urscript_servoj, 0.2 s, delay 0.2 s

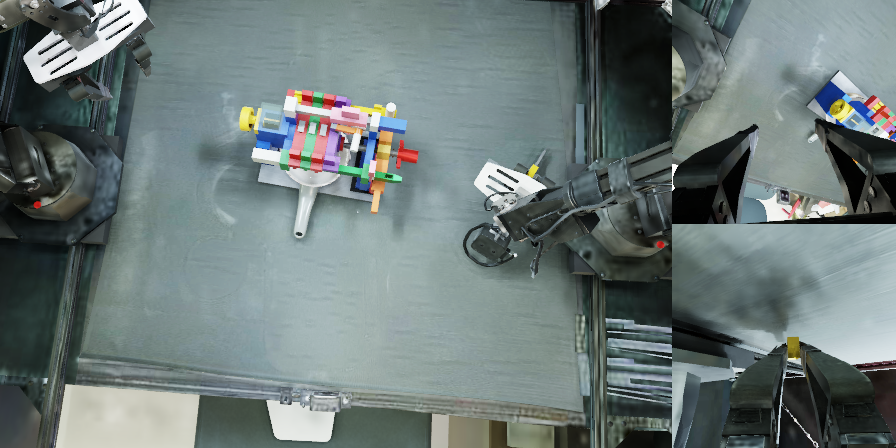R joints 13 2 56 -30 63 -24, 65 -314 32, 54 -30 -79, 49 87 1, 9. L joints 27 -35 25 0 91 -99, 84 292 263, 5 -11 -99, 57 -81 12, 50. Camera -272 -11 1031, 23 1 -97, 7 -100 0
servoj([0.2300, 0.0372, 0.9781, -0.5317, 1.0946, -0.4201]) # right
rq_move(217) # right
servoj([0.4649, -0.6056, 0.4449, -0.0014, 1.5928, -1.7245]) # left
rq_move(54) # left

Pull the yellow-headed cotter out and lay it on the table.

servoj([0.2266, 0.0374, 0.9858, -0.5284, 1.0991, -0.4252]) # right
rq_move(255) # right
rq_move(53) # left
